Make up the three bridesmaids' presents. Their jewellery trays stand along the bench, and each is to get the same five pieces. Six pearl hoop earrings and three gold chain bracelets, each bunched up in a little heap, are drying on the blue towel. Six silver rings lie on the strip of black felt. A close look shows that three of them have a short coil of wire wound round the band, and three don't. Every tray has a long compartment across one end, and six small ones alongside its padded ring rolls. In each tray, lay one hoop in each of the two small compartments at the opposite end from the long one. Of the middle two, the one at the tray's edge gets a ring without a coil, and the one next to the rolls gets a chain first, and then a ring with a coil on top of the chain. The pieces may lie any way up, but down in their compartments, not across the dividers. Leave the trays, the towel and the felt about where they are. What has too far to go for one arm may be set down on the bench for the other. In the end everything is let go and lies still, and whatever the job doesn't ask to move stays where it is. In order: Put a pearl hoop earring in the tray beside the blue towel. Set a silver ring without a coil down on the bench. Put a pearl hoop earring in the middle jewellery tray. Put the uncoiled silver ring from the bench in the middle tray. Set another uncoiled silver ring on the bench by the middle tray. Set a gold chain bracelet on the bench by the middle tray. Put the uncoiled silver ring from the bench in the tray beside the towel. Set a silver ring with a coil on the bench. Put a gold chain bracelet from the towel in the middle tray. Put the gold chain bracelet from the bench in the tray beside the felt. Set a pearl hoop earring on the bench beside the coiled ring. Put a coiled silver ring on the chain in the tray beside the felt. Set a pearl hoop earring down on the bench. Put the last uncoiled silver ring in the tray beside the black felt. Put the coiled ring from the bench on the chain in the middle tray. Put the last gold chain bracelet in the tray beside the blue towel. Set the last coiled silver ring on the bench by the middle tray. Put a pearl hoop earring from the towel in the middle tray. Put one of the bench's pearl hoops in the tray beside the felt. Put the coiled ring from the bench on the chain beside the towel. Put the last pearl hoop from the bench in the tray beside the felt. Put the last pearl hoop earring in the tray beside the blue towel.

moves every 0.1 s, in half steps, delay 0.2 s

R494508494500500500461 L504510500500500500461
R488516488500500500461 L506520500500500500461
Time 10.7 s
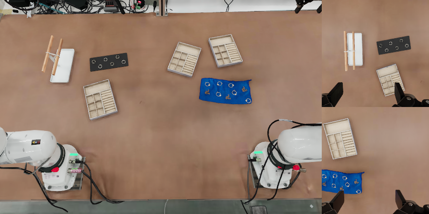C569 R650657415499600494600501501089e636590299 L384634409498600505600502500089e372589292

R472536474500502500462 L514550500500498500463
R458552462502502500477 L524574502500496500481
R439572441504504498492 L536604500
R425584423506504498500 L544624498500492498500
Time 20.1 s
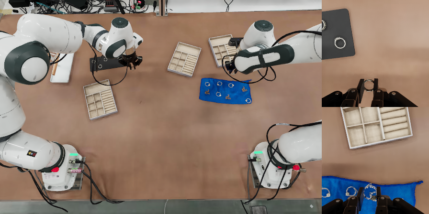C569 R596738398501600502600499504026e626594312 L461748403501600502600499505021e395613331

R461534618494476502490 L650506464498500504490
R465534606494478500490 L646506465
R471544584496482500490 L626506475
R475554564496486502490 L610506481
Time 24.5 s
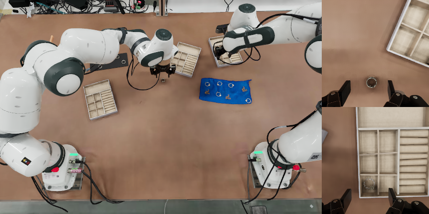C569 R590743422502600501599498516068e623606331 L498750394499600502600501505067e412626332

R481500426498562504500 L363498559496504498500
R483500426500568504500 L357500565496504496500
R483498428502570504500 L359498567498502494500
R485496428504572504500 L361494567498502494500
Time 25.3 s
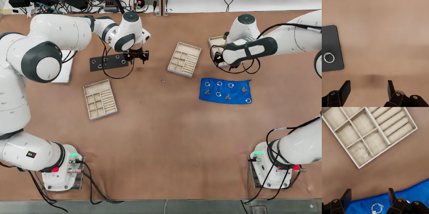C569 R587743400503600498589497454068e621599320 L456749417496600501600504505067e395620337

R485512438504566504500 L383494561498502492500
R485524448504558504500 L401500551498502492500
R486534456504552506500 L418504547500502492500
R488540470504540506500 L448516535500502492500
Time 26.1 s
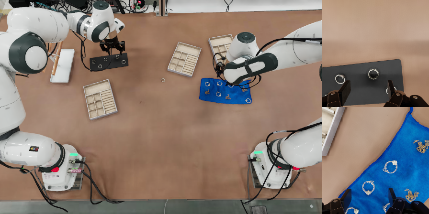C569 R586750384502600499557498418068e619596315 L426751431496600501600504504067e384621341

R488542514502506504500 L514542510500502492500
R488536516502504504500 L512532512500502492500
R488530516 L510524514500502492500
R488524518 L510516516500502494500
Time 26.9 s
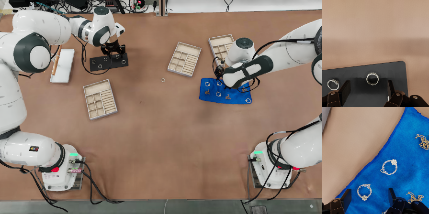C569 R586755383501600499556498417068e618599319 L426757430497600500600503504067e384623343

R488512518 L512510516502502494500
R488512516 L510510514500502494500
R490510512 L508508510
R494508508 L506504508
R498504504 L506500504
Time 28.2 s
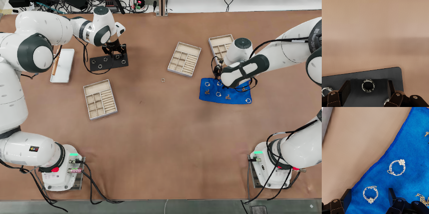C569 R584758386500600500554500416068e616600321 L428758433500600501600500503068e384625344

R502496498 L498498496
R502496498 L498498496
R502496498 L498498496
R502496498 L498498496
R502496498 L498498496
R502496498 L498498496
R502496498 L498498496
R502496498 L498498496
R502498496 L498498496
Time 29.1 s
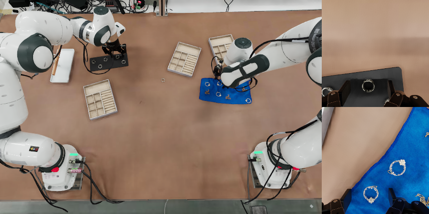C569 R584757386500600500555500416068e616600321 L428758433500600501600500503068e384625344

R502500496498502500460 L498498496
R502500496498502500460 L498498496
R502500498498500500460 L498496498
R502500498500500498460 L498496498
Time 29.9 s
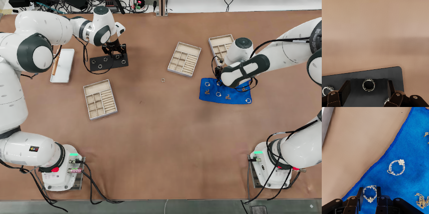C569 R585757386500600500554500416027e616600320 L428758433500600500600500503068e384625344

R500480500500500498474
R500460500
R484440508500494500490
R466424516500490500490
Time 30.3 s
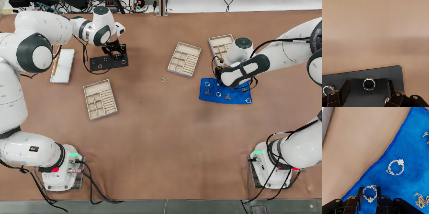C569 R585756385500600499554499416027e617599319 L428758432500600500600500503068e384625344

R424424531502478500490
R388430545500468500490
R355456559500458502490
R341480568500454500490
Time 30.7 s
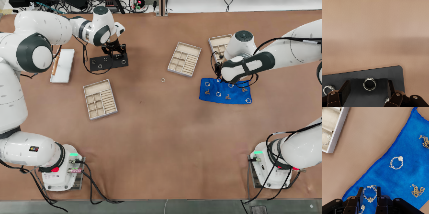C569 R578745388500600499560499420027e617597315 L427758432500600500600500503068e384625344

R337504578500452500490
R335524584498450498490
R335536588498450498490
R335538590498452498490
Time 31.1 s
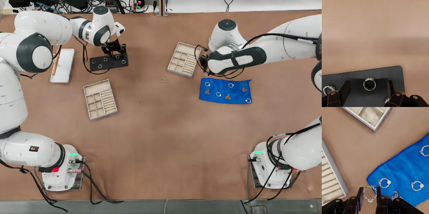C569 R556737395500600500577500437027e612600317 L427758432500600500600500503068e384625344

R347536584498456500490
R359534579500460500490
R389542567500468500490
R415552553500476498490
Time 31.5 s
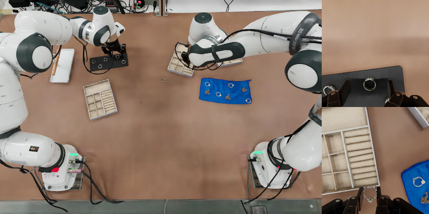C569 R535739404500600499590500456027e603609326 L427758432500600500600500503068e384625344

R446560539500484498490
R466564528500490498490
R480558520
R484550518
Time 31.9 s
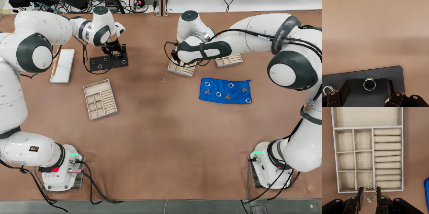C569 R526743408500600499593499464027e598617332 L427758432500600500600500503068e384625344

R484540518
R484536518
R484530518
R484528518
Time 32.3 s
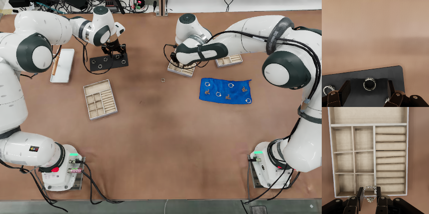C569 R526747408501600498593498464027e597619334 L427758432500600500600500503068e384625344

R484526518
R484526518
R484524516
R486520510
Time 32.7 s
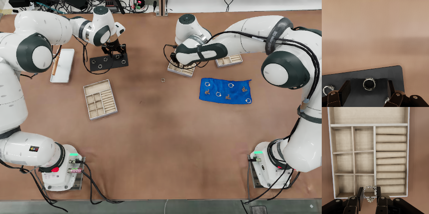C569 R526748409502600499594498465027e596621334 L427758432500600500600500503068e384625344

R490510504
R494500502
R498494500
R502492498
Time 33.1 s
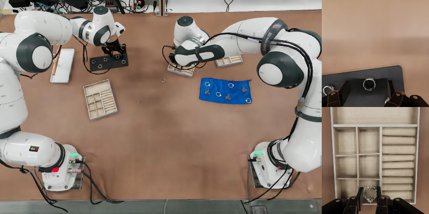C569 R524752411501600500594499466027e595623336 L427758432500600500600500503068e384625344

R504494496
R506496494
R506496494
R506496494
R506496494
R506496494
R506496494
R506496494
R506496494
R506498496
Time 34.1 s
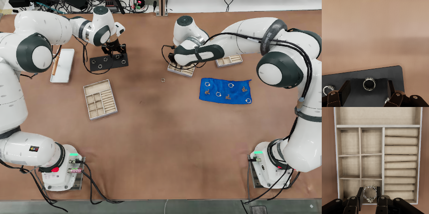C569 R524751411501600500594499466027e595623336 L427758432500600500600500503068e384625344

R504498498
hold
hold
hold
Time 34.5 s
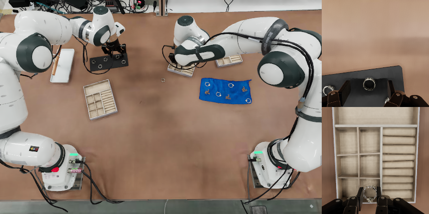C569 R524751410501600500594499466027e595623336 L427758432500600500600500503068e384625344

hold
R500500500500502500540
R500500500500502500540
R500500500500502500540
R500500500500502500534
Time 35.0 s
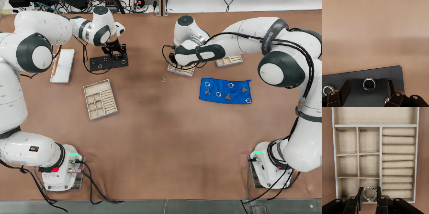C569 R525751410501600500594499466035e595623336 L427758432500600500600500503068e384625344

R500480500500502500521
R500462500500502500510
R468462478
R438470455
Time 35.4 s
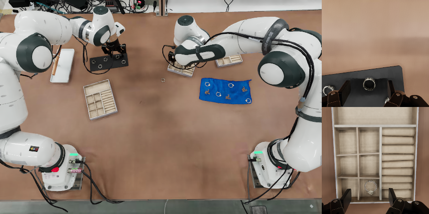C569 R525749411501600500594499465068e595622335 L427758432500600500600500503068e384625344

R397498425
R369524405
R373544411
R385556429
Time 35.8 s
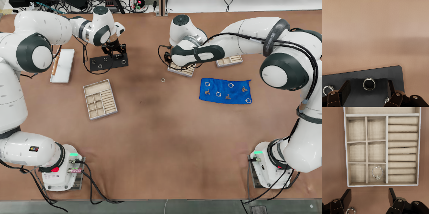C569 R514745401500600499594499465069e593621332 L427758432500600500600500503068e384625344

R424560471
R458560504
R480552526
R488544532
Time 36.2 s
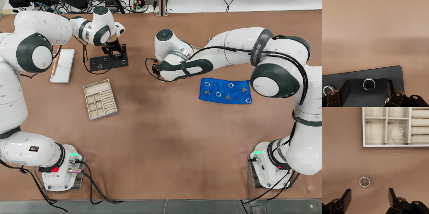C569 R501751388501600498594498465069e586624329 L427758432500600500600500503068e384625344

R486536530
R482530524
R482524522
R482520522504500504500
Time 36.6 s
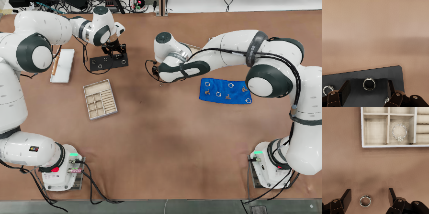C569 R502755390502600497594497465069e585627330 L427758432500600500600500503068e384625344

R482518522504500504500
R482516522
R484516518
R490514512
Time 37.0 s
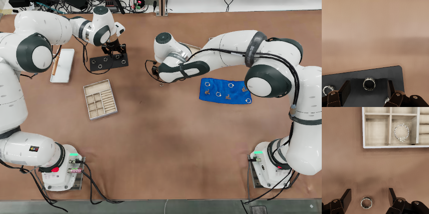C569 R501756391501600498593498464069e584628331 L427758432500600500600500503068e384625344

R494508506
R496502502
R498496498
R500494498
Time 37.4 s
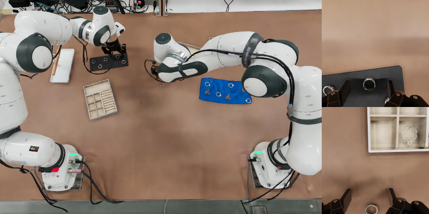C569 R500758393500600499593500464069e583631332 L427758432500600500600500503068e384625344

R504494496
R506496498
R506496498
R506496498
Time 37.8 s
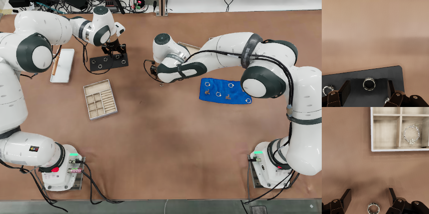C569 R499758393500600500594500465069e583631332 L427758432500600500600500503068e384625344

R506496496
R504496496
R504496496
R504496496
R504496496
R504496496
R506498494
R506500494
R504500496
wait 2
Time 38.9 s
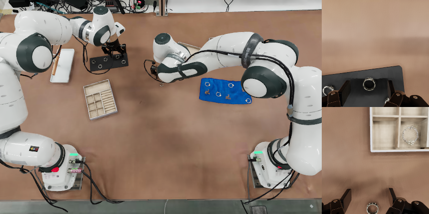C569 R500758392500600499594500465069e583630331 L427758432500600500600500503068e384625344

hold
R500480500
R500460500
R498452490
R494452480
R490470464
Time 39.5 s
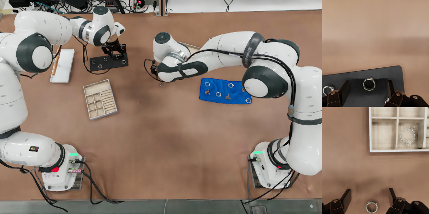C569 R500754393501600500594499465069e584629330 L427758432500600500600500503068e384625344

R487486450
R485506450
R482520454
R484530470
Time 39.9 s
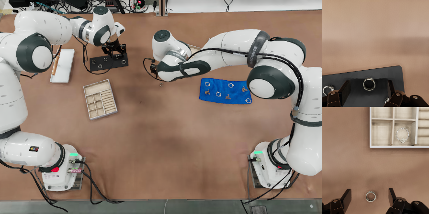C569 R500750388502600500594498467069e584625328 L427758432500600500600500503068e384625344

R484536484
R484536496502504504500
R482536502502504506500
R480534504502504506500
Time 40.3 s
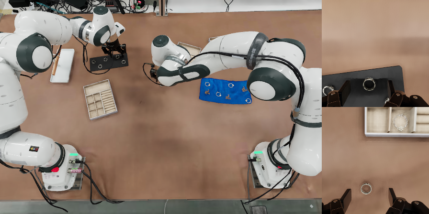C569 R500753384503600499594497467069e584625327 L427758432500600500600500503068e384625344

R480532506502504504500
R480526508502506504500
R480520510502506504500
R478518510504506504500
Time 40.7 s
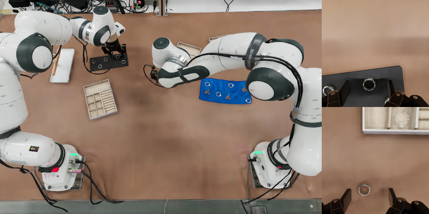C569 R500756383503600498594497467069e583625328 L427758432500600500600500503068e384625344

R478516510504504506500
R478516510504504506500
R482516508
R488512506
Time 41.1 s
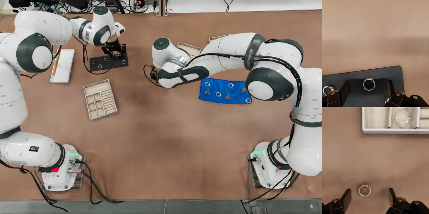C569 R499756384501600499594499466069e583626328 L427758432500600500600500503068e384625344

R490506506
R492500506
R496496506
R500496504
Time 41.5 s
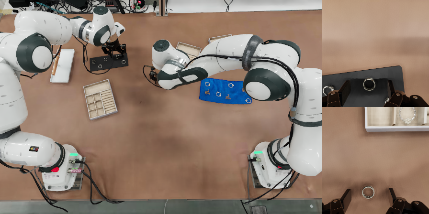C569 R498758384500600500594500465069e582627328 L427758432500600500600500503068e384625344

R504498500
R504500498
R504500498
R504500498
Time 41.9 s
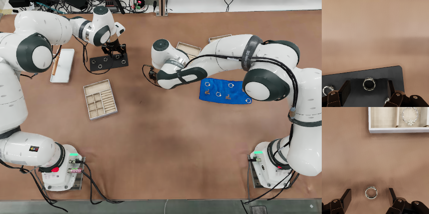C569 R497758385500600500594500465069e582628328 L427758432500600500600500503068e384625344

R504500498
R504500498
R504500498
R504500498
R504500498
R504500498
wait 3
R502498498498500500460
R502500498498500500460
R500498498500500500460
R500498500500500500460
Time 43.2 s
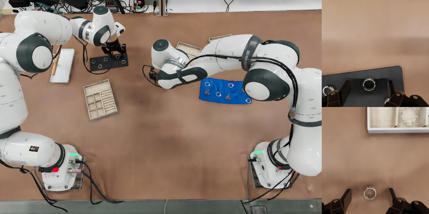C569 R498758385500600500594500465053e582628328 L427758432500600500600500503068e384625344

R500498500500500500462
R500498500500500500472
R500498500500500500479
R500498500500500500479
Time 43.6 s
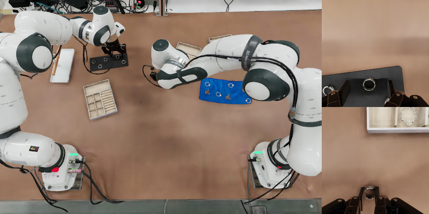C569 R498758385500600500594499465021e582628328 L427758432500600500600500503068e384625344

R500478500500500500479
R500458500
R510436520
R522420540
R543420578
R559428611
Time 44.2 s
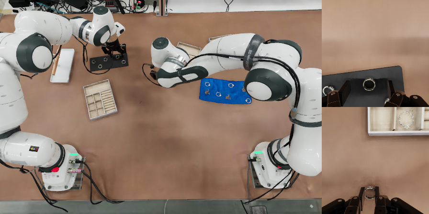C569 R498752387501600501594499465021e584626328 L427758432500600500600500503068e384625344

R571448631
R571468639
R563486633494500504490
R551500625494500504490
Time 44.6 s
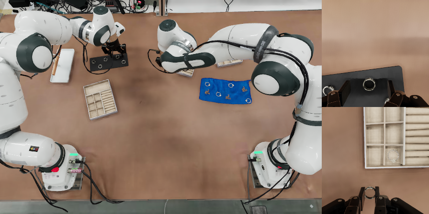C569 R510742405502600502593498465021e589624332 L427758432500600500600500503068e384625344

R529524598494498506490
R511544574494498506490
R492554540494498506490
R480554518494498506490
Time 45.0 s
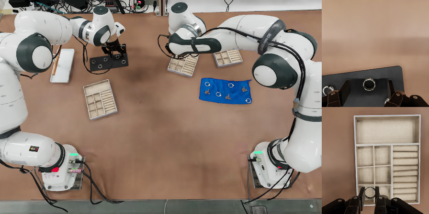C569 R521742423503600502593498464021e593628338 L427758432500600500600500503068e384625344

R474542504496498506490
R474532502496498508490
R474522502498498508490
R474516504498498508490
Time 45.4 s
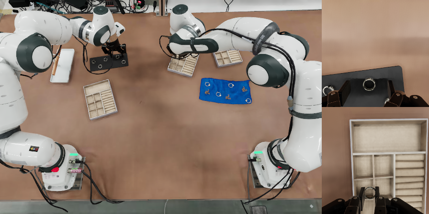C569 R522749424504600500593496464021e592633341 L427758432500600500600500503068e384625344

R474512504498498508490
R476510506498498508490
R476508504498498508490
R476508504498498508490
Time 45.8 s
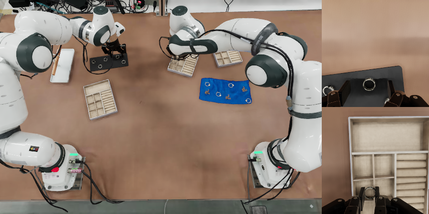C569 R522750424504600500593496464021e592634341 L427758432500600500600500503068e384625344

R476508504498498508490
R476508504498498508490
R480508504500498506490
R488506504
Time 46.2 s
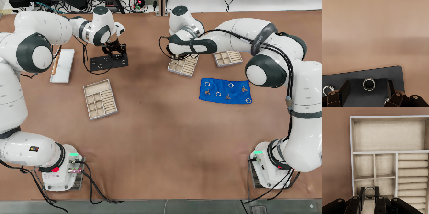C569 R520750424502600499593498464021e591635341 L427758432500600500600500503068e384625344

R494504504
hold
hold
hold
